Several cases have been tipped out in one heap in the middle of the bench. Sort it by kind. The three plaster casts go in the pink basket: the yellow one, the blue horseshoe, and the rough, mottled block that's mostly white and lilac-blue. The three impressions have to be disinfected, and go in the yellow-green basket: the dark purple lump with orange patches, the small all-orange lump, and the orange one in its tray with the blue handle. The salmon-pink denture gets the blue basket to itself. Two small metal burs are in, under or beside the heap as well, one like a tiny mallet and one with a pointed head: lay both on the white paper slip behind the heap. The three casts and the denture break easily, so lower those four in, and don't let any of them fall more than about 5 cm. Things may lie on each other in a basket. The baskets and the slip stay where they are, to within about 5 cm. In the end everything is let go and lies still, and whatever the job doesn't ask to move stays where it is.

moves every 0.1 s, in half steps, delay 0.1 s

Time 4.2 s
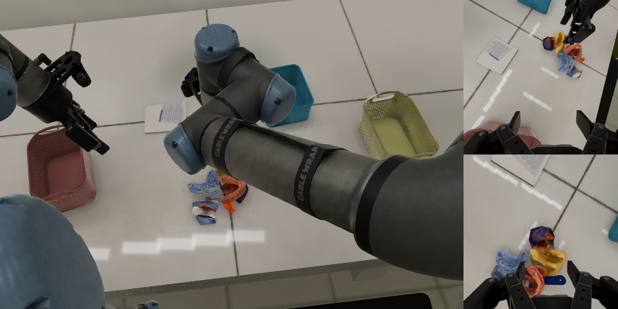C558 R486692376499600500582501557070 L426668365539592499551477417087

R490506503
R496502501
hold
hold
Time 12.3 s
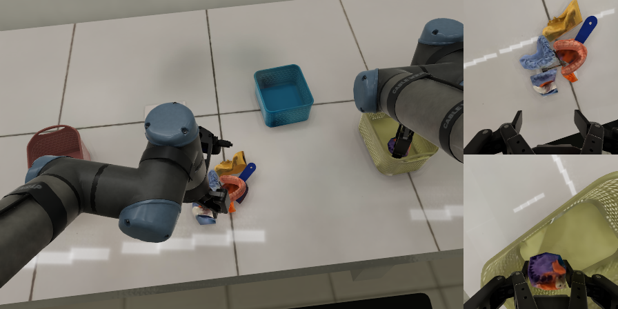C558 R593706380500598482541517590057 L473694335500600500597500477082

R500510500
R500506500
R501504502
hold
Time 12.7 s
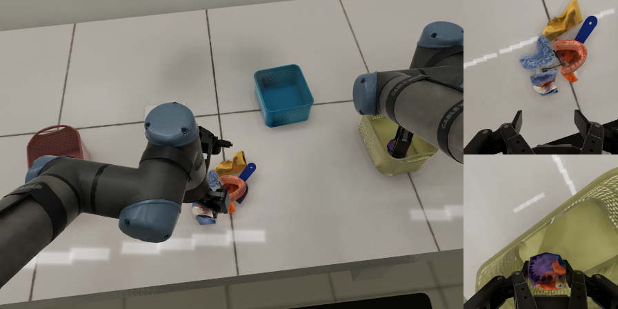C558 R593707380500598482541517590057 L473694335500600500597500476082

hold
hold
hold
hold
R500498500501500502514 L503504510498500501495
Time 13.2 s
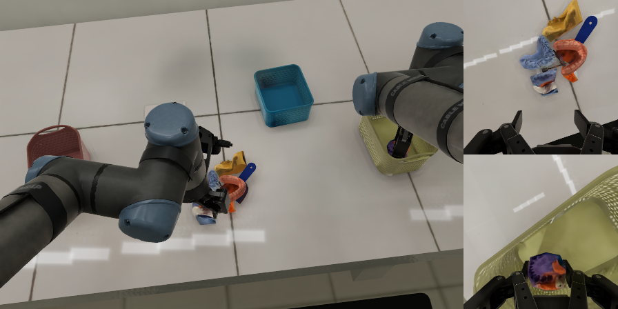C558 R593708380500598481541517590057 L473694336500600500597500476082

R500498500501500502511 L505508519
R500490500500500500511 L508526535498500501495
R499482502500500500511 L511544547
R500458506500500500510 L509566541
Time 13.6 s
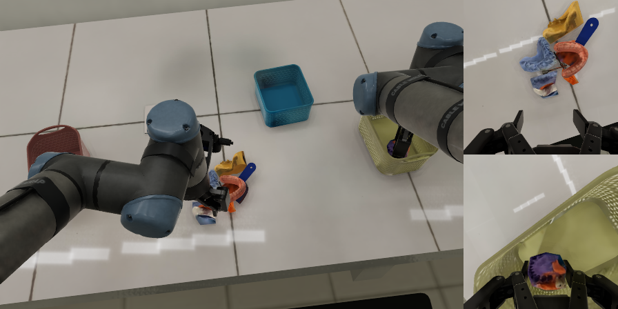C558 R593707380500598481541517590069 L474695338500600500597500476077

R499436511 L509582531
R499400511504500501500 L505580519
R501370510508500500500 L504574507
R500358508523500500500 L502562501
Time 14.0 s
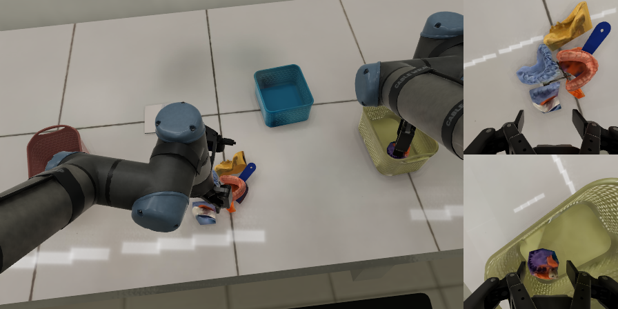C558 R593699381500598482541516590068 L475704342500600500597500477077

R500356506535500500500 L502552499
R501380504535500498500 L501538498
R500408500531500500500 L501524498
R500440500520500498500 L501514498
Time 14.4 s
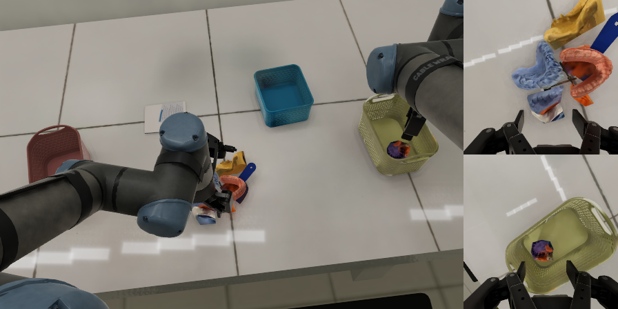C558 R593683382500600495541505591068 L475710342500600500597500477077

R499464498512500499500 L499508498
R499482498 L499504498
R499490498
R499496498
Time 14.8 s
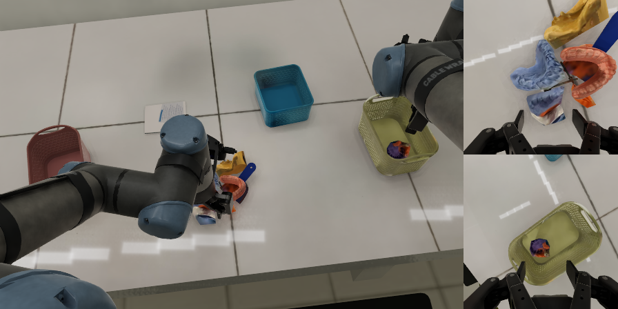C558 R593679382500600500541500591068 L475711342500600500597500477077

hold
hold
hold
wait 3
R489498497499500502500 L501500502500500500460
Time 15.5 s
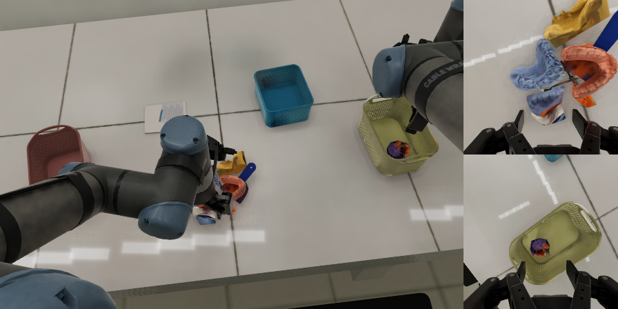C558 R593678382500600500541500591068 L475711342500600500597500477077

R477494492499500504500 L500500500500500500460
R442486477499500513500 L500500500500500500460
R409480465501500518500
R367470448500500531500 L500490500500500500460
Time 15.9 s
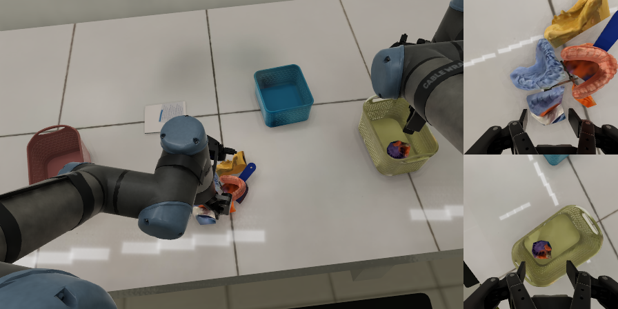C558 R590678381498600500541501591068 L475711342500600500597500477064

R332462435501500541500 L500482500500500500460
R307456427501500549500 L500458500500500500460
R293452421501498554500 L501434502502500499460
R302454425501498549500 L489400505502508499490
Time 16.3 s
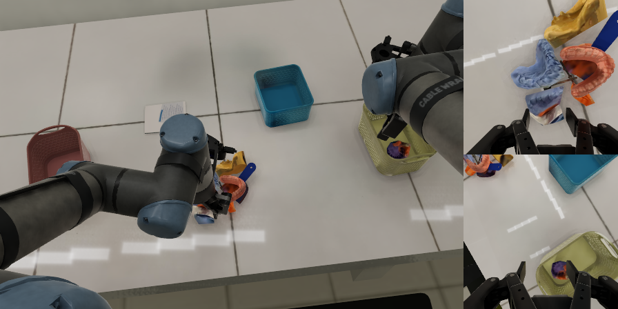C558 R568673373480598501540507591068 L475708342500600499597500476060

R318456429500498544500 L479374508500514500490
R357466443501500533500 L437370520500538500490
R390474456500500523500 L400374530500560500490
R429482470500500515500 L377394537500568500490
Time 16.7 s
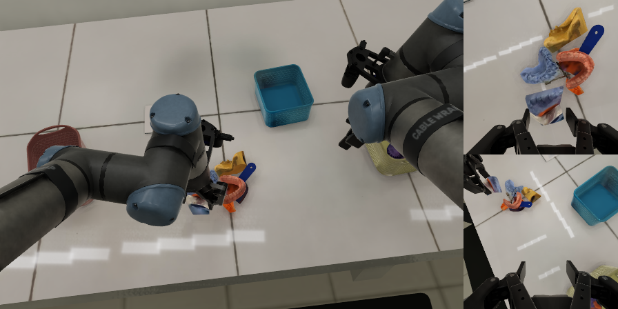C558 R548668365464593501538514591068 L471694343500600499594500467060

R458490483500500508500 L368414539500570500490
R478494489 L387436534500556500490
R488498495 L408454526500542500490
R495498497 L438470517502526499490
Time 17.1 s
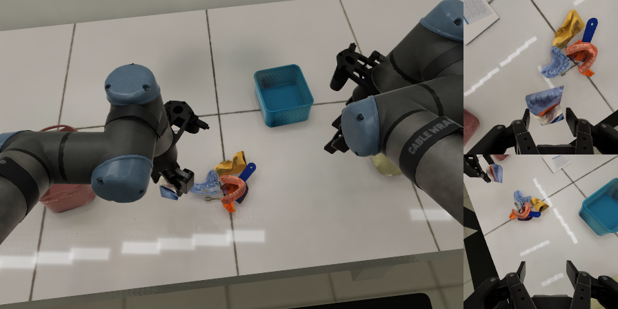C558 R543667363461592501538515591068 L456684348500600499582499443060

L461482511502514499490
L479490506502508499490
L490494503
L496496501
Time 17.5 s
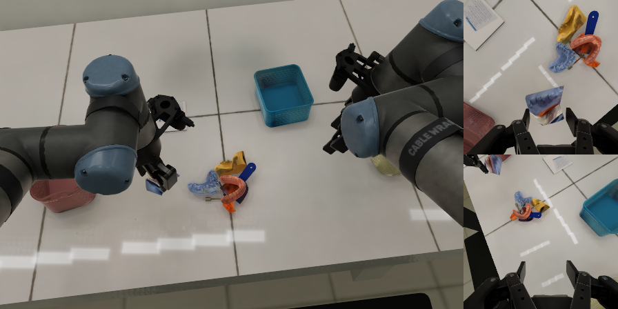C558 R542667363461592501538515591068 L451682349500600500578500438060

hold
hold
hold
hold
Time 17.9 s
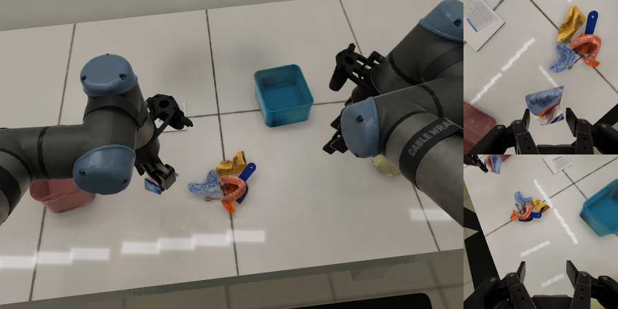C558 R542667363461592501538515591068 L451682349500600500578500437060

hold
R489506499499496498465 L489498505
R478512496501492496465 L477496508501502502490
R443532491505472488465 L446490521505506503490
R413548485508454483490 L418484533510510506490
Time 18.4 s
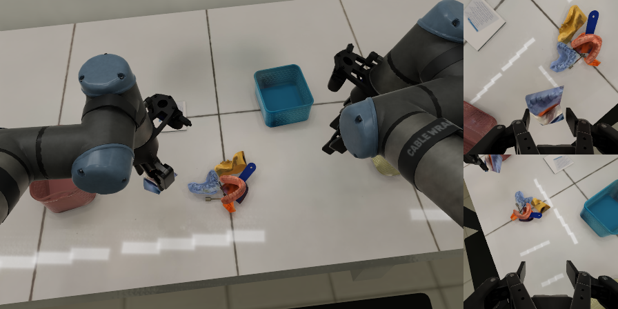C558 R541667362462592501536514592055 L450682350500600500578500437060

R379566478515424471478 L377476551517518510490
R355580470519400464494 L346470564522524512490
R337590467523382456500 L319468574529532515490
R327592468526370451500 L304466578532536518490
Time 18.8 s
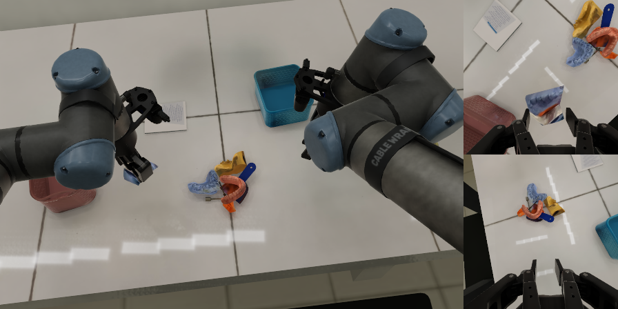C558 R526676360474596496505506600033 L435679356497600508573507432060

R331590469523378456500 L294468581536540519490
R337586469522390459500 L288472582537540521490
R368568475516416468500 L288482582535540521490
R397554479511440478500 L290492582535536519490
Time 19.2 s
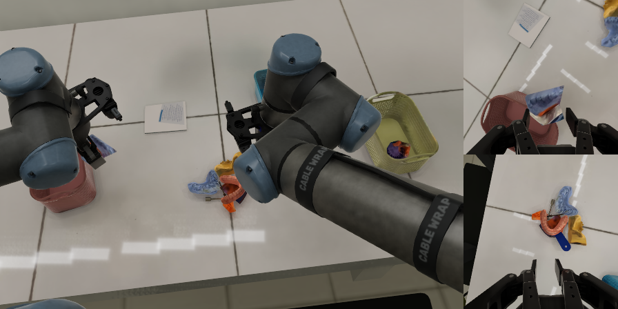C558 R509685356492600497462500593033 L413675365493597521561521424060

R432534488507464488500 L318524570527530515490
R459520493504480493500 L346552558522524512490
R476512496503490497500 L392600539515516508490
R487506499 L432638523508510506490
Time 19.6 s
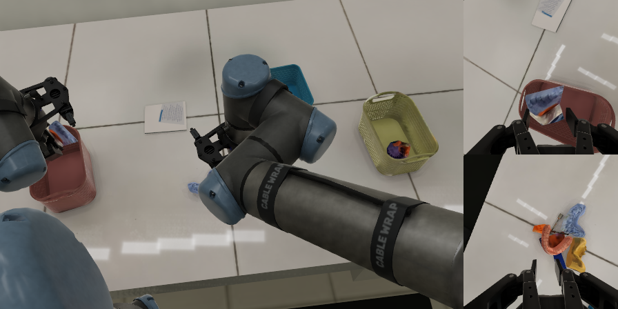C558 R499690354500600500444500583033 L389678375490593535548536420060

R494504500 L462654513505506503490
R496502501 L483656505
L492632500
L498606499
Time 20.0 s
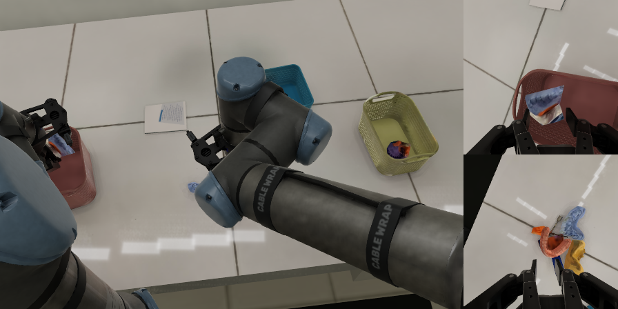C558 R498690354500600500444500583033 L384696376490592537546538419060

L499578498
L501560498
L501540498
L502526499
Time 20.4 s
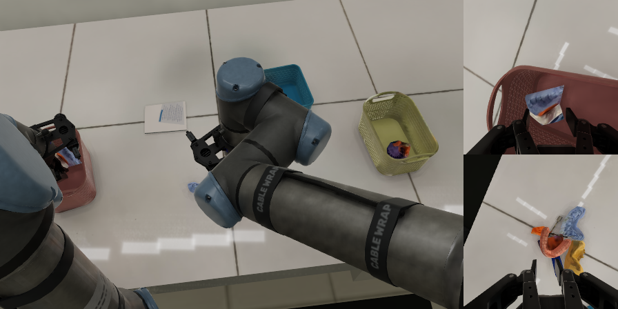C558 R498691354500600500444500583033 L384705376490592538545538419060

L500514500
L500508500
L500504500
hold
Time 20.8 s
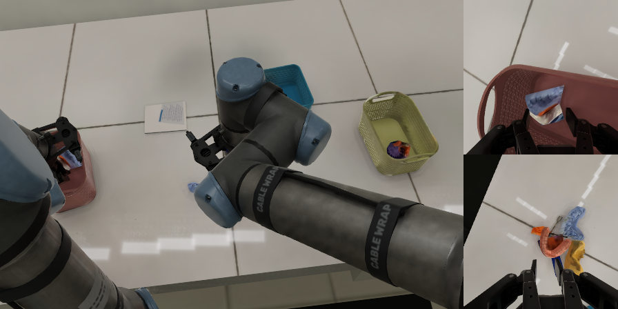C558 R498691354500600500444500583033 L384707376490592538545538419060

hold
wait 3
R492504494 L500500500498500501514
R487508489 L500500500500500500511
R472524481 L501490496500500500511
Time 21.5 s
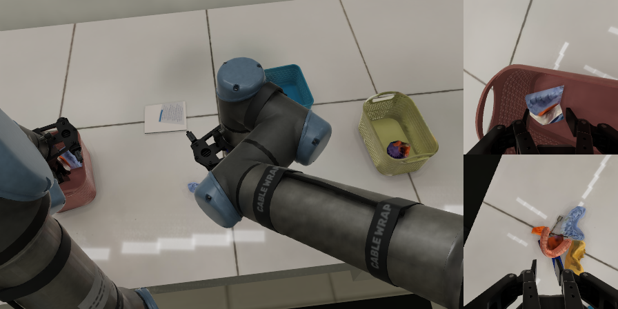C558 R498691354500600500444500583033 L384707376490592537545538419060

R459540474 L502480493500500500511
R464556477 L506452484500500500511
R472568483 L508426475
R483566490 L508388475484500496500
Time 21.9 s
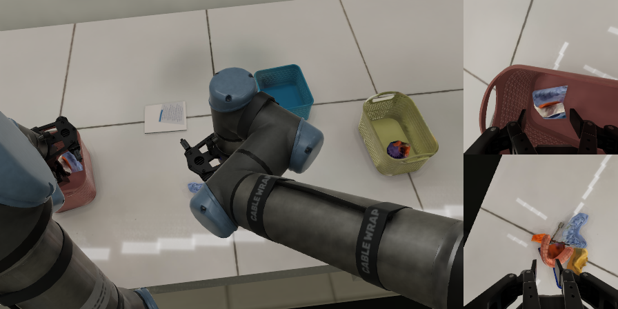C558 R494696351500600500444500583033 L385704375490592537545538419071

R490562494 L506358477471500492500
R495552497 L504356484449502487500
R496544499 L504362486433502484500
R498532499 L505386488435502483500
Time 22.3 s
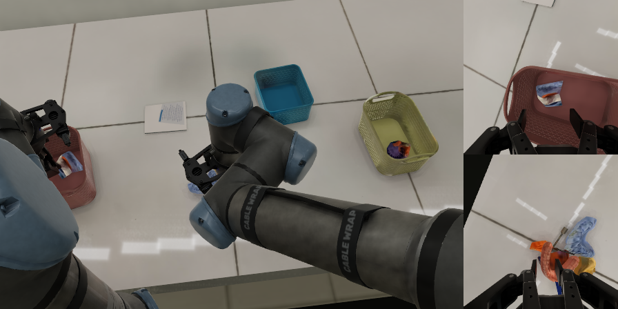C558 R493703351500600500444500583033 L385689373494597524546524415071

R498522499 L506406490444502487500
R498512501 L504436493462502490500
R498506501 L503460495477502494500
R498504501 L501478498489500497500
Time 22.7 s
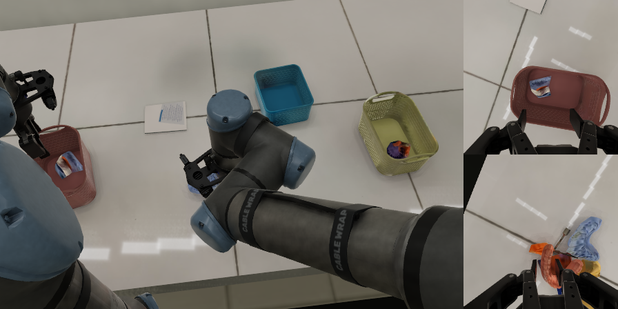C558 R493705351500600500444500583033 L385679372499600504546504412071

L501490498
L502496499
hold
hold
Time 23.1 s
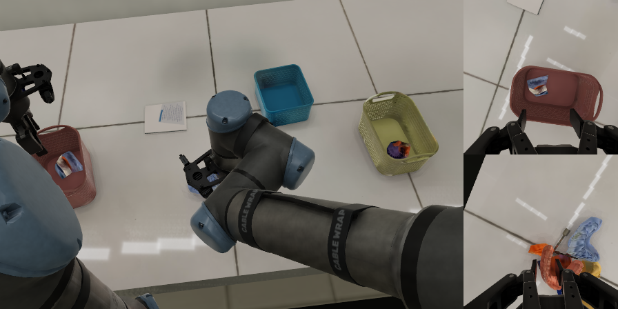C558 R493705351500600500444500583033 L386677372500600500546500411071

hold
hold
R500498500498500501467 L512496499499500498500
R500498500498500501467 L526494497499502496500
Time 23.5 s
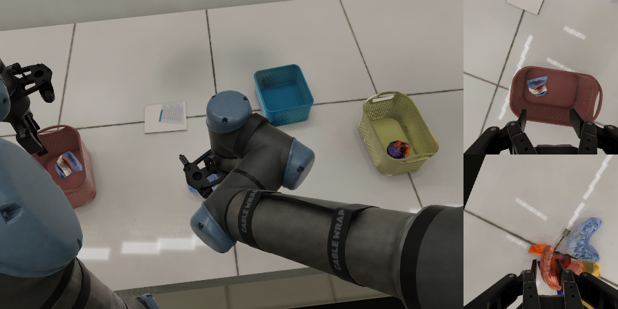C558 R493705351500600500444500583033 L386677372500600500547500412071

R500498500498500499467 L566484490500502484500
L600472486499500475500
R500490500500500500480 L648460479500500456500
R500484500500500500483 L684450473498500442500
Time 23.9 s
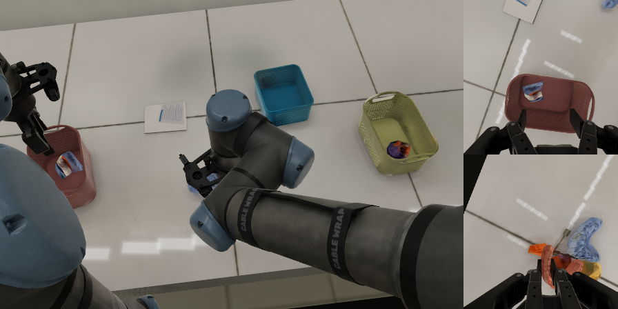C558 R493705351500600499444501583017 L394676370507600499546496411071

R500464500500500500483 L694448473500500440500
R498442501502500499483 L692448473498500442500
R504416515502504499490 L656456477500500456500
R512396528502510501490 L622466482500500469500
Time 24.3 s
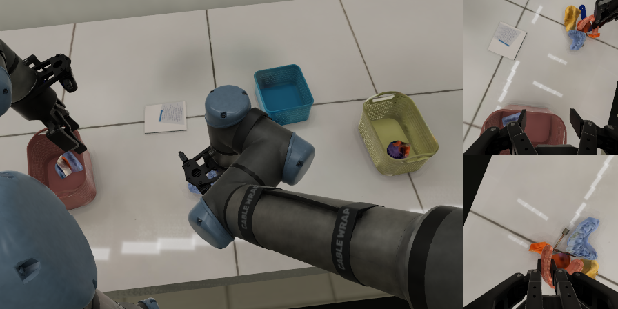C558 R493701351501600499444501583017 L417670367531595499544485411071

R530398569502526501490 L579478486500500479500
R548406603501542502490 L547488491499500488500
R561424635500556500490 L526494495500500494500
R571438655500564500490 L512496497
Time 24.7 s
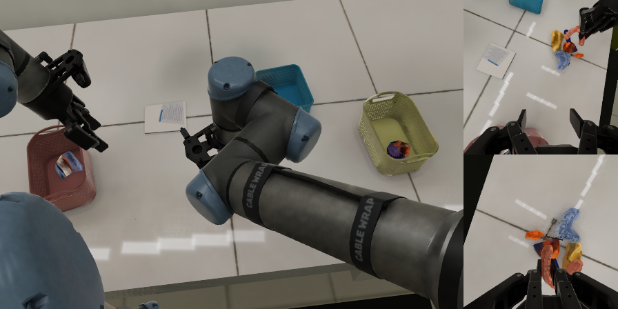C558 R496689360500600500454500589017 L426667366539592499542481411071

R569456651500560500490 L506498498
R565466642500552500490
R552476612500540500490
R541482586500528500490
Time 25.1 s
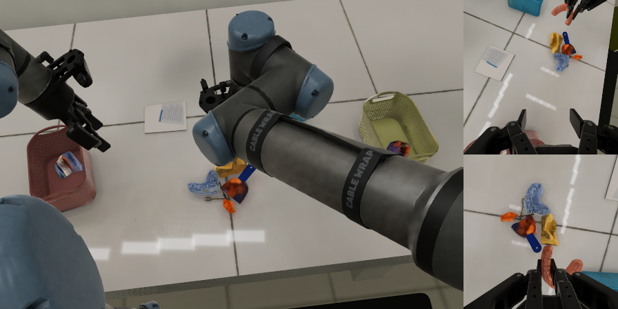C558 R504683377500600499476501597017 L427667366539592499542481411071

R526488555500518500490
R516494533500510500490
R507498519
R505500509
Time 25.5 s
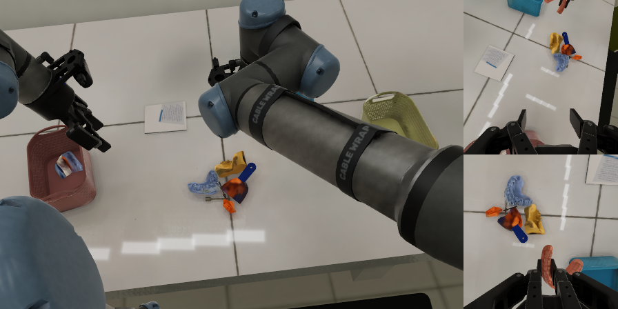C558 R508682384500600499483501599017 L427667366539592499542481411071

R501500504
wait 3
R503500512
R508502521502504499490
R519504553504512501490
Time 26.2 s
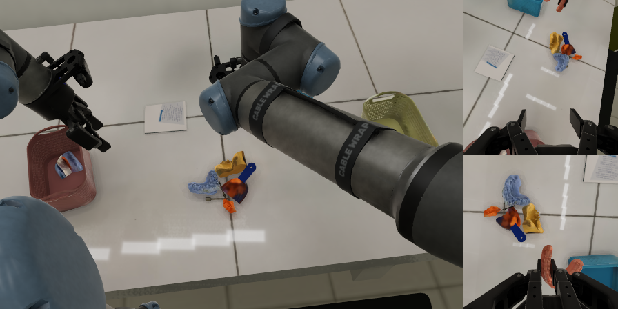C558 R508682384500600499484501599017 L427667366539592499542481411071

R529504581504522501490
R543506623507538502490
R556508655509552504490
R563522673510560506490
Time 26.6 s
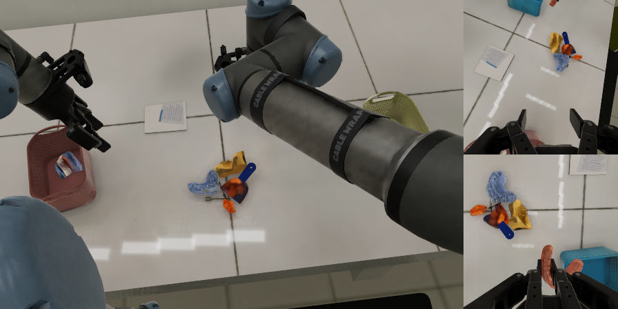C558 R512683395500600501495499600017 L427667366539592499542481411071

R565538681512564505490
R555570651509552504490
R544600619507540502490
R529618575504524501490
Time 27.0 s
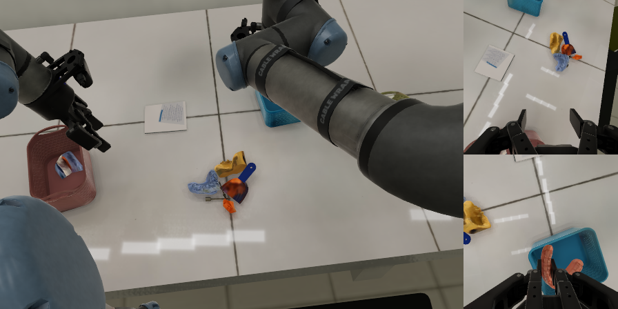C558 R519688415499600506519494598017 L427667366539592499542481411071

R519628545502514501490
R510612522502506501490
R505596509
R503574503
